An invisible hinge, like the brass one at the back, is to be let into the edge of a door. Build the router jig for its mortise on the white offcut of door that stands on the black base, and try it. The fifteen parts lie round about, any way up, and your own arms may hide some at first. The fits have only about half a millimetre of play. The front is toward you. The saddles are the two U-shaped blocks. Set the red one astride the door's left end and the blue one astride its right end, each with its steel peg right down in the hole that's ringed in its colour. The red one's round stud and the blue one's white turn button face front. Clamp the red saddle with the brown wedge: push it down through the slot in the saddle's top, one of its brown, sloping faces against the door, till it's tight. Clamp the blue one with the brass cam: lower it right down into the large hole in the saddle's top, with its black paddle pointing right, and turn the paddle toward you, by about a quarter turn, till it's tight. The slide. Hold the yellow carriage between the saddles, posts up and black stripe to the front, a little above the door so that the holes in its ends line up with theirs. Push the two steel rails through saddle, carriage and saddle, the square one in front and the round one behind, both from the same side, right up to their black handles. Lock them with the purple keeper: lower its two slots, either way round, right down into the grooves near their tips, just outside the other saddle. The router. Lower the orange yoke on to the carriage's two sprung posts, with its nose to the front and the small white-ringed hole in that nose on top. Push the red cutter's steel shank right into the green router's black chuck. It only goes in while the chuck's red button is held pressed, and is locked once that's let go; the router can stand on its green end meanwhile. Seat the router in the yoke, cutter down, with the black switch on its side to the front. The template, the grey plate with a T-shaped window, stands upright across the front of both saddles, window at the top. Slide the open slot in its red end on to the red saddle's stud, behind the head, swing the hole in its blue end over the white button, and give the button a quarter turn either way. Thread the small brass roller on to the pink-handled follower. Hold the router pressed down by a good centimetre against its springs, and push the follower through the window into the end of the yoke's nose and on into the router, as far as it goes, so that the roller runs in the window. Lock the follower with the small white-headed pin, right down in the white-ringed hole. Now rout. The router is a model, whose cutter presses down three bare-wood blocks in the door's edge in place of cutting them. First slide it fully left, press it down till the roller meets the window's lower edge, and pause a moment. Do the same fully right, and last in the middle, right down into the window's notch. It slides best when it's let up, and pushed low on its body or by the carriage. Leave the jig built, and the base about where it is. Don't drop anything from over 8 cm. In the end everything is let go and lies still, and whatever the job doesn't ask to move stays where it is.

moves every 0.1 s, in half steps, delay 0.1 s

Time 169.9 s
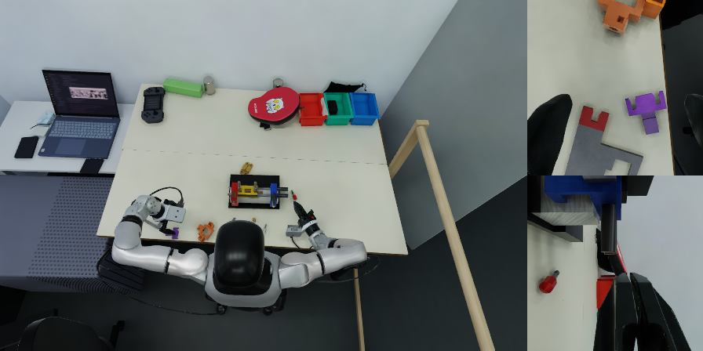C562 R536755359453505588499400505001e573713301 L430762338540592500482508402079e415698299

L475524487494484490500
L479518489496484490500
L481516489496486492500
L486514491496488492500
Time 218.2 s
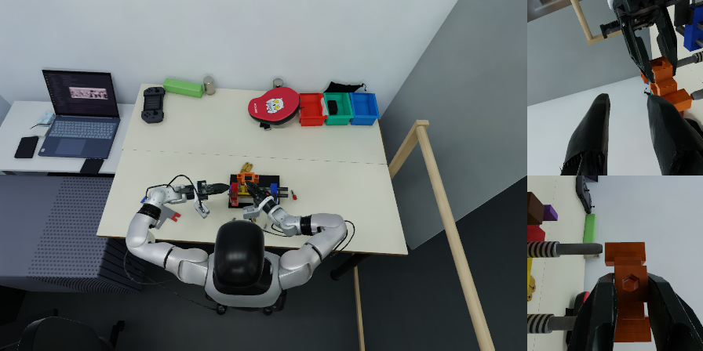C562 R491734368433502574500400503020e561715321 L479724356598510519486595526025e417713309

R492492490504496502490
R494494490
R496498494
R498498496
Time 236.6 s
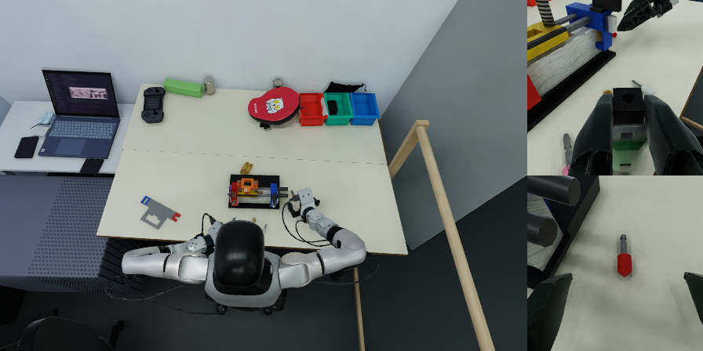C562 R544771369474563574594500533081e573713303 L487757334581525553554502416020e414721295

R495522518502502500460
R495528520502502500460
R499524516500500498480
R501520514500500498492
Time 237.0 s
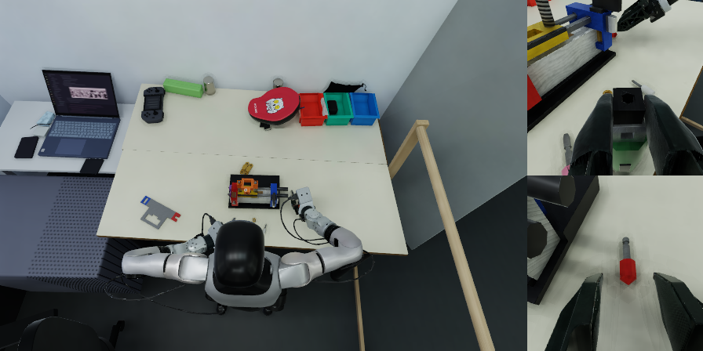C562 R542774372474562574595501532036e572716305 L487757334581525553554502416020e414721295

R500516508
R498514506
R496514506
R494516508
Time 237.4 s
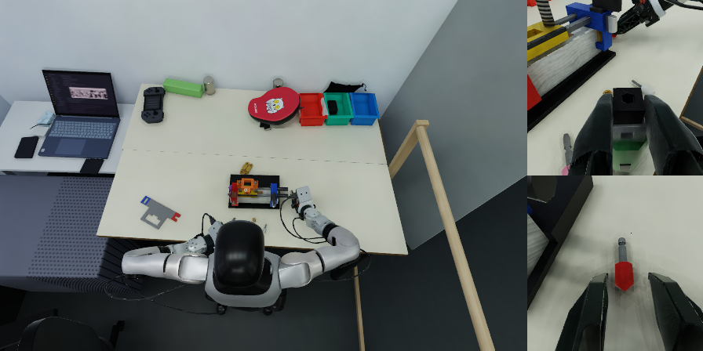C562 R543777374475562574595501531029e571719307 L487757334581525553554502416020e414721295

R494516508
R496510506
R498504504
hold
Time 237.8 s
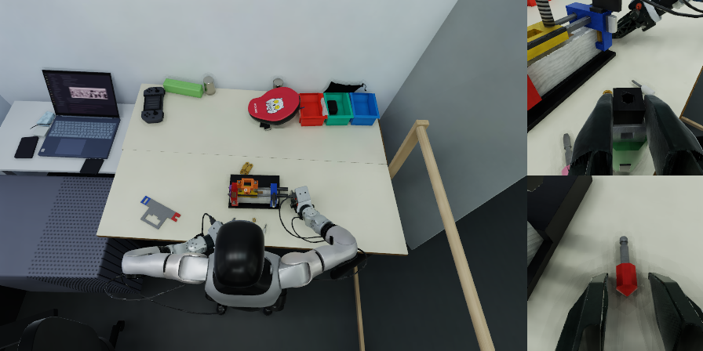C562 R542779375475563574595501531029e570721308 L487757334581525553554502416020e414721295

R496500500
R496500500
R496500500
hold
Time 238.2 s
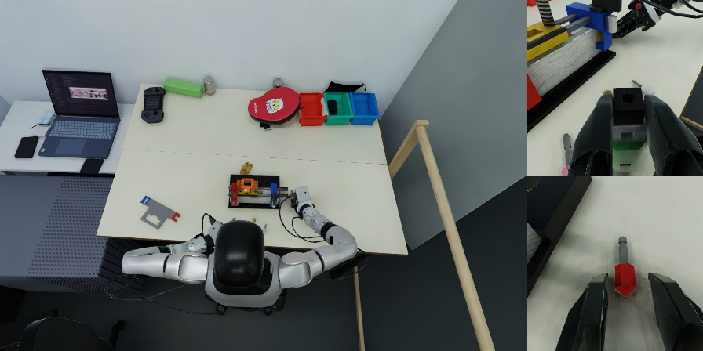C562 R542779375475563574595501531029e570721308 L487757334581525553554502416020e414721295

hold
hold
R498500500502500500472
R500500500502500500472
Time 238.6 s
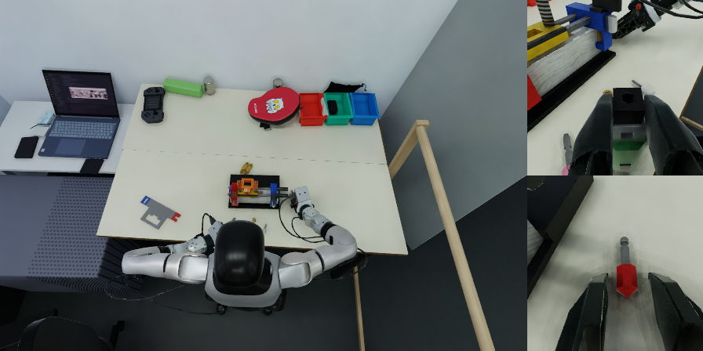C562 R542779375475562574595500532022e569721308 L487757334581525553554502416020e414721295

R500500500500500500486
R502502498498500500487
R502502498498500500487
R502502498500500500487
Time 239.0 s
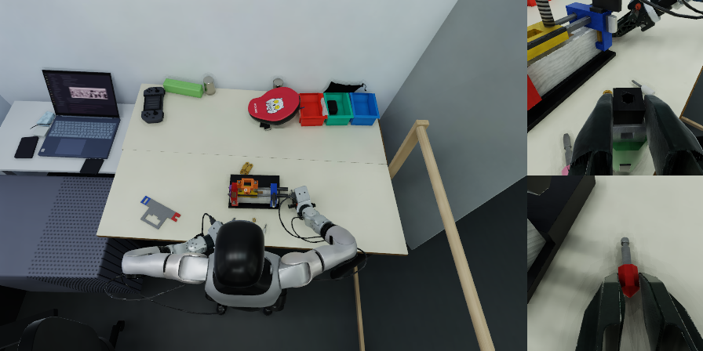C562 R542779375474562574595500532014e569721308 L487757334581525553554502416020e414721295

hold
hold
hold
hold
